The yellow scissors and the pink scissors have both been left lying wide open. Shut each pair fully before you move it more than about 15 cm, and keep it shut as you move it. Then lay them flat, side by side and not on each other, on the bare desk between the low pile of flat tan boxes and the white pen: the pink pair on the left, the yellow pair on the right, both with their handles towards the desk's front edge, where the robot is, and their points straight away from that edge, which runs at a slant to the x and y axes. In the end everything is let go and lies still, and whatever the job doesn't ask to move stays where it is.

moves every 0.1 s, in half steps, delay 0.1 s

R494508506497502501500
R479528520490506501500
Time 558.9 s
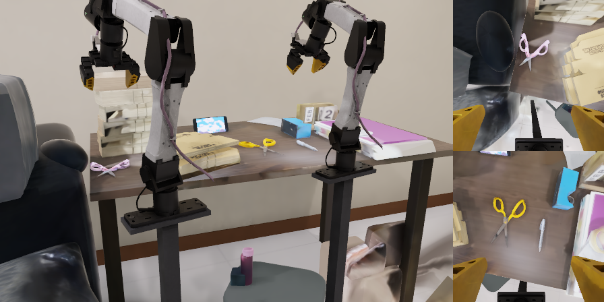C516 R571529620476588542587500550094 L418531531477588541587499550094

R457562537478512501500
R431602550465522500500
R415638550455532497500
R404662541453540493500
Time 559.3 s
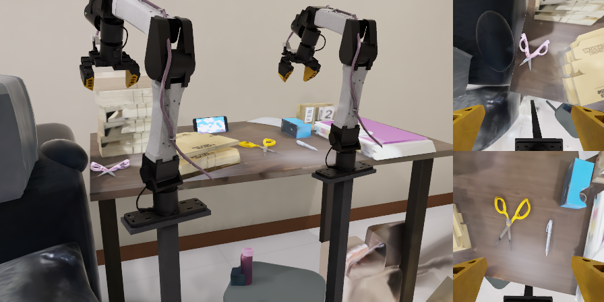C516 R563540626478592532588505547094 L418531531477588541587499550094

R404676522454546487500
R408680502457548482500
R423674485464548479500
R438656475472544477500
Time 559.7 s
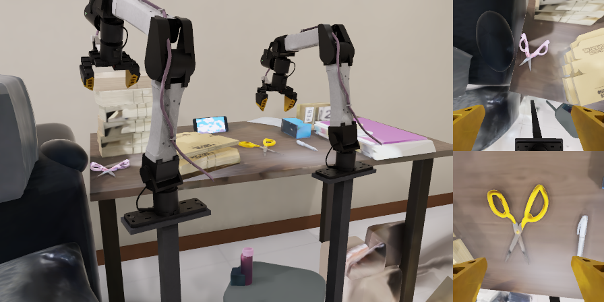C516 R546571630489599510595508530094 L418531531477588541587499550094

R459626471480540479500
R475582479489530484500
R493540489497522489500
R499514497501514494500
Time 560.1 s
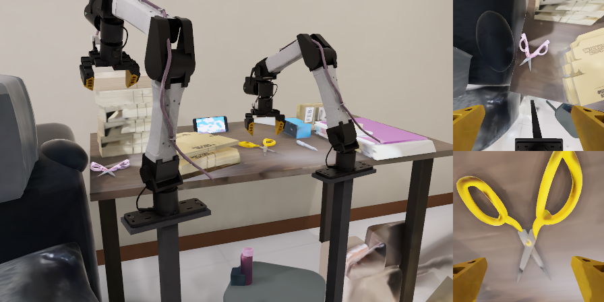C516 R538590626500600498599501515094 L418531531477588541587499550094

R502508501502508497500
R500508500502506497500
R501508498
R501508498
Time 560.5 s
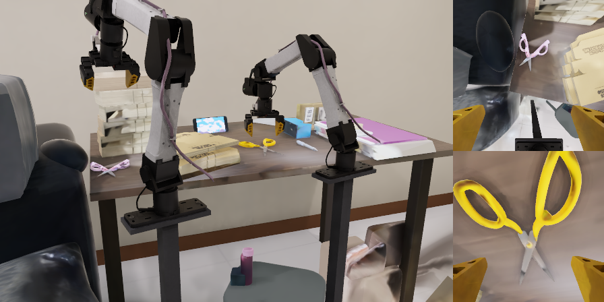C516 R538591626500600499599500511094 L418531531477588541587499550094

R501506498
hold
hold
hold
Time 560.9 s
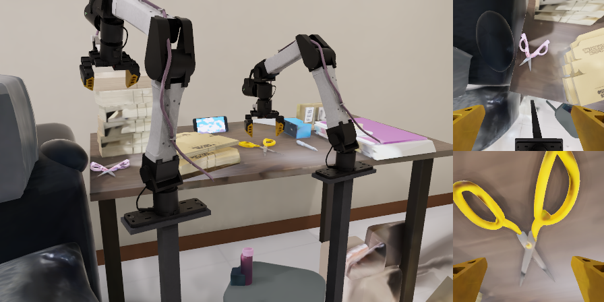C516 R538591626502600500599499510094 L418531531477588541587499550094

hold
hold
hold
R501518498500500500474
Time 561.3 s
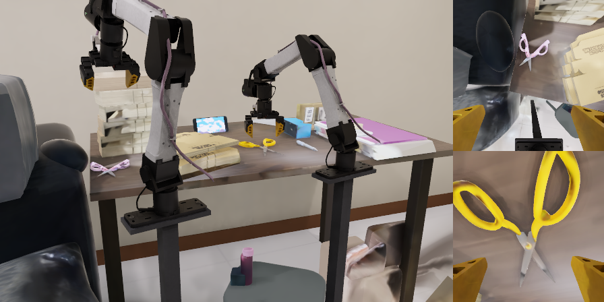C516 R538592626502600499599498510094 L418531531477588541587499550094

R501534494500500500474
R504530493498500499488
R504528493
R500526500
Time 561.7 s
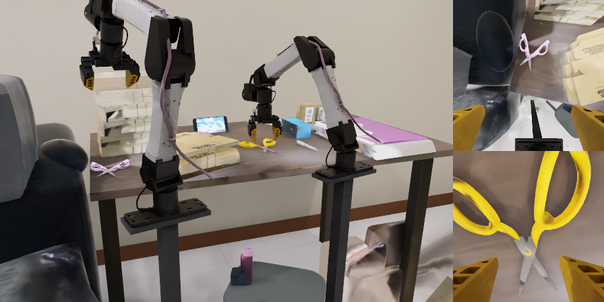C516 R538596625502600500599498510069 L418531531477588541587499550094

R502526501
R503520499
R503516499
R501514503
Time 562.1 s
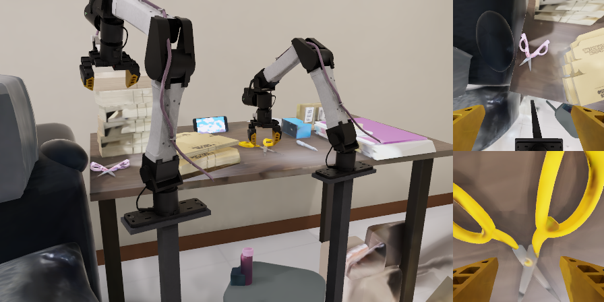C516 R538601625502600499599498510069 L418531531477588541587499550094

R501516503
R502514501
R503514502
R502514504
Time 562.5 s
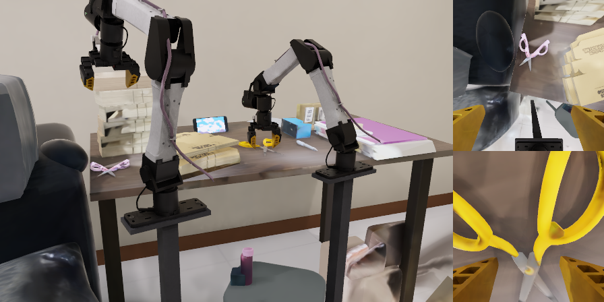C516 R538603626502600500599498510069 L418531531477588541587499550094

R502510501
R503504502
R503504502
R503504502
R503504502
R503504502
R503504502
R503504502
R501502505498500499475
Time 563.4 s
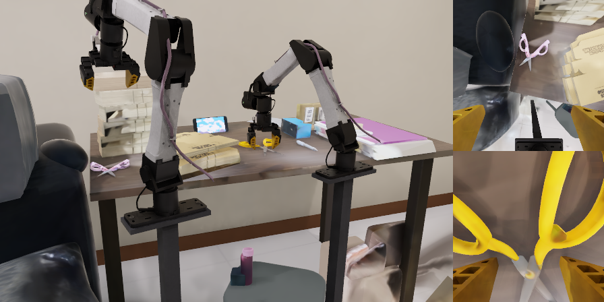C516 R538604626502600500599498510068 L418531531477588541587499550094

R501498510498500499475
R502498513498500499476
R500498516500500500487
R498498515500500500485
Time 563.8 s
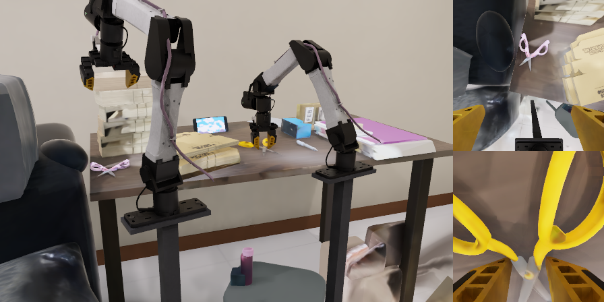C516 R538604626501600500599499510034 L418531531477588541587499550094

R499498513500498500490
R499498513500498500473
R501498510500498500477
R501498510500498500480
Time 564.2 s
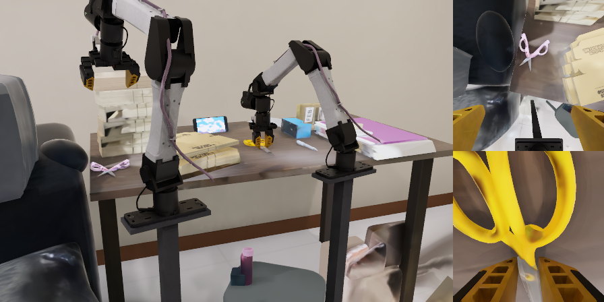C516 R537604627501600500599499510021 L418531531477588541587499550094

R501498510500498500480
R501498510500498500480
R500498507
R501498505
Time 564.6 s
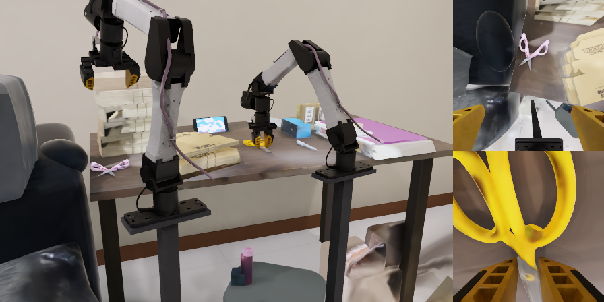C516 R537604627501600500599499511021 L418531531477588541587499550094

R502498504
R502498504
R502498504
hold
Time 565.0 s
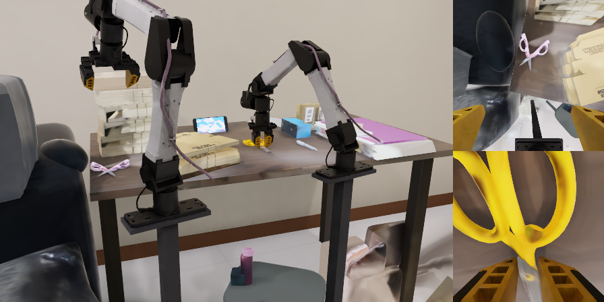C516 R537604628501600500599499512021 L418531531477588541587499550094

hold
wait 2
R500476500
R501452498
R497448501502516501490
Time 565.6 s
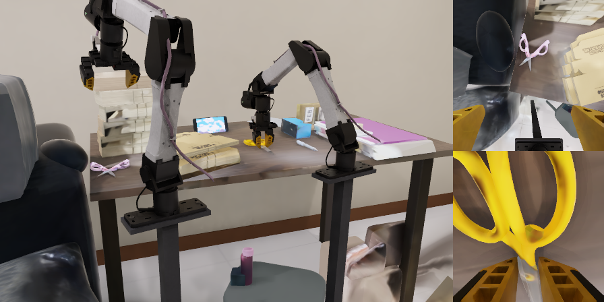C516 R538603627503600498599497511021 L418531531477588541587499550094

R491450507506532506490
R493454505508546507490
R495454501507554504490
R496450500509558505490
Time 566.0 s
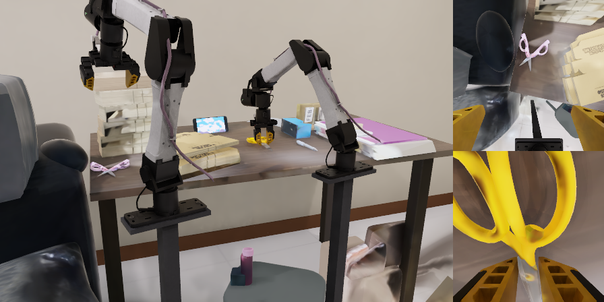C516 R539600626505600496600495498021 L418531531477588541587499550094

R495448501512560507490
R498452496512560507490
R501456491510560506490
R505468484507560504490
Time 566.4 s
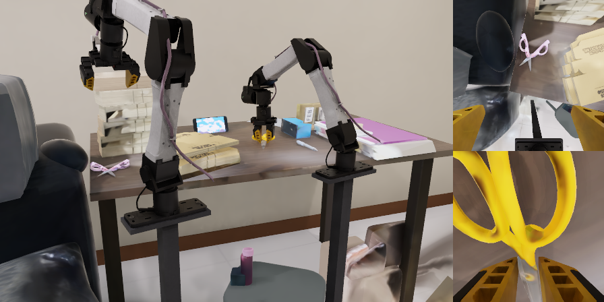C516 R539597626504600497596495471021 L418531531477588541587499550094

R509478480505560503490
R508486479505560503490
R506488482507560504490
R501488487509560505490
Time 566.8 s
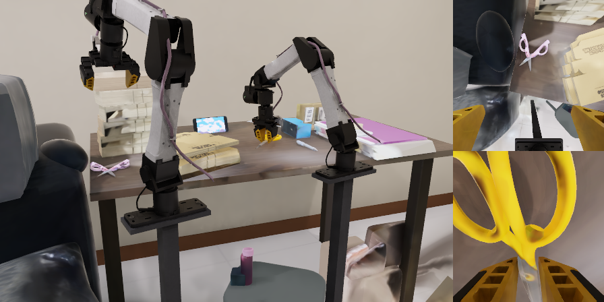C516 R541598624505600495584493446020 L418531531477588541587499550094

R499490490509560505490
R499492490507558504490
R501494491507558504490
R498498492506542506490
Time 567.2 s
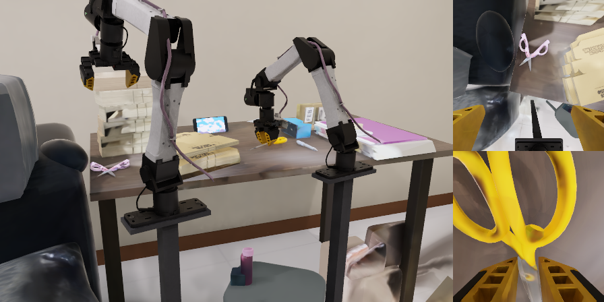C516 R542600623505600495565493425020 L418531531477588541587499550094

R498498492506526506490
R498498492506514506490
R498498492506508506490
R498498492504506505490
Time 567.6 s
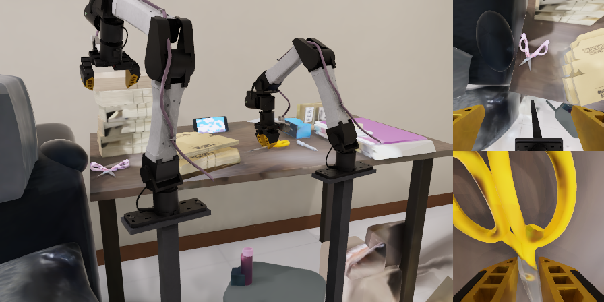C516 R542603622504600496555494417020 L418531531477588541587499550094

R499500490504504505490
R499500490504504505490
R500498488
R501496487
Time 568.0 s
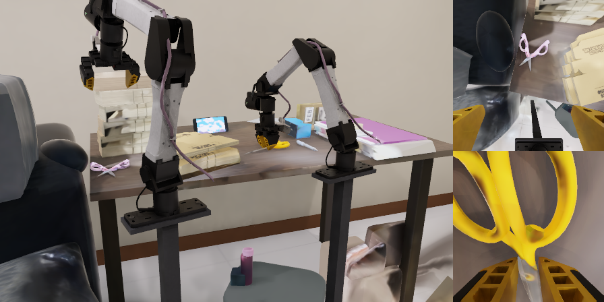C516 R542604623503600498554496416020 L418531531477588541587499550094

R501496487
R501496487
R501496487
R500496488
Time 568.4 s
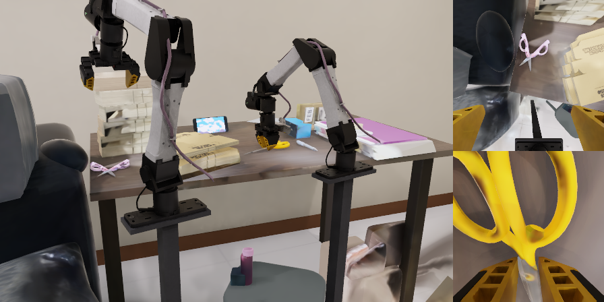C516 R542604622502600498553497416020 L418531531477588541587499550094

R500496493
R498496496
R497496498
R496496500
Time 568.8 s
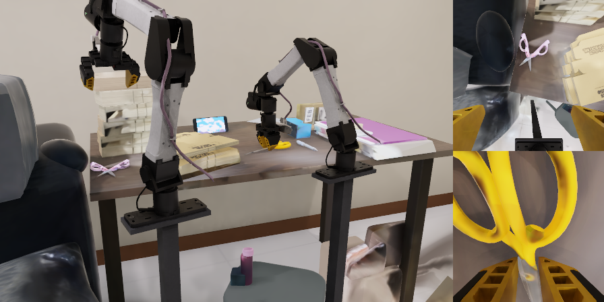C516 R543604622502600498552497415020 L418531531477588541587499550094

R496496500
R496496500
R497496501
R497496501
R497496501
R497496501
R499496502
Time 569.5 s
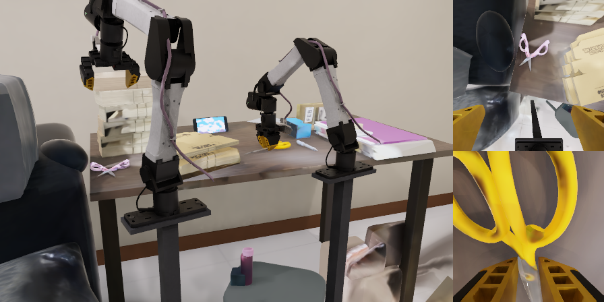C516 R542604621502600498552497415020 L418531531477588541587499550094

hold
hold
hold
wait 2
R499500502501500498533
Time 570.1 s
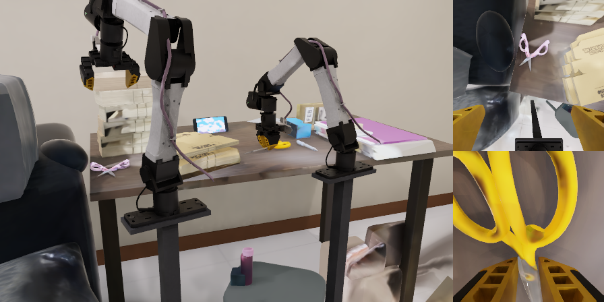C516 R542603621501600498552498415020 L418531531477588541587499550094

R499500502501500498533
R499500502501500498523
hold
R500500504
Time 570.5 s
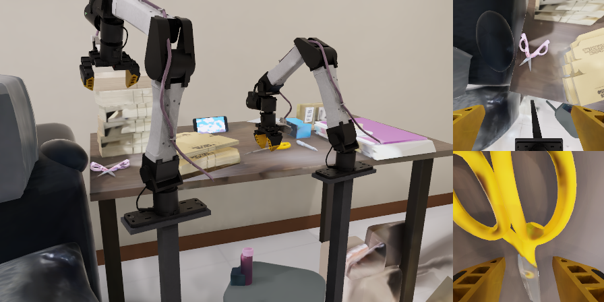C516 R542603621501600498552498415052 L418531531477588541587499550094

R500500504
R500494504
R501488503
R501476503
R499464502
R497452505503496502500
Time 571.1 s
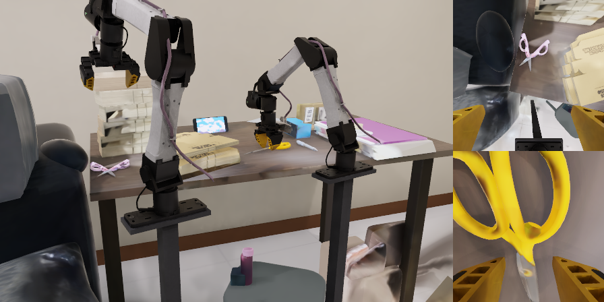C516 R543602621503600497552496415052 L418531531477588541587499550094

R498446508502492504500
R499452506502476504500
R500460504502460504500
R501476503502436501500
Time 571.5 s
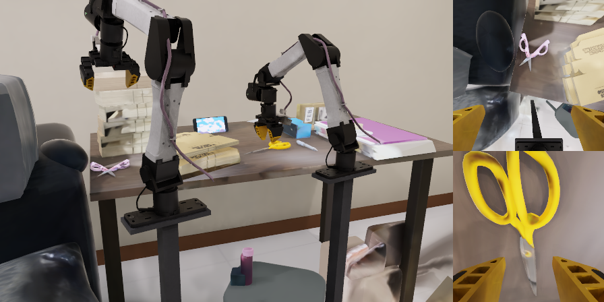C516 R542594621502600498557497418052 L418531531477588541587499550094

R501488503500418500500
R500494504500392500500
R501496503500374500500
R501496503500356500500
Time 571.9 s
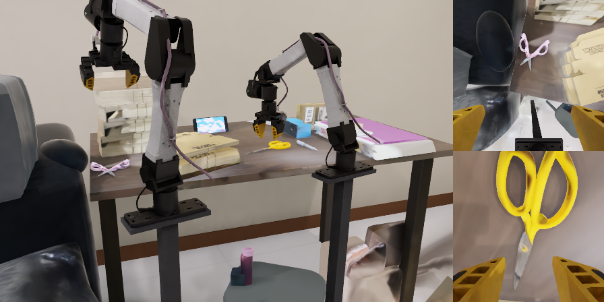C516 R542592621502600499585498447052 L418531531477588541587499550094

R501496503500344500500
R501496503500338500500
R501496503500334500500
R501496503500334500500
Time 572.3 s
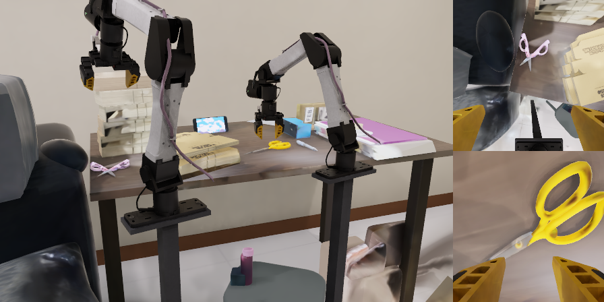C516 R542592622502600500598498517052 L418531531477588541587499550094

R499496502499332502500
R499496502499332502500
R499496502499332502500
R497496501497336501500
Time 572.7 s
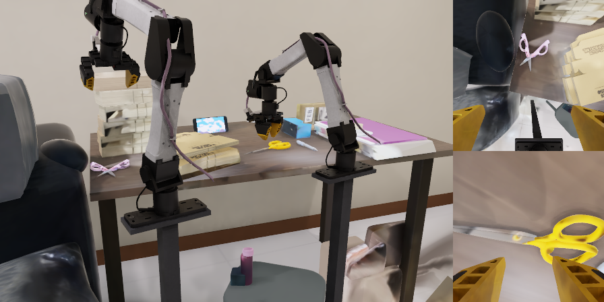C516 R542592622501600501556499583052 L418531531477588541587499550094

R497496501497342501500
R496498502499358502500
R497500501499374502500
R497500501499402502500
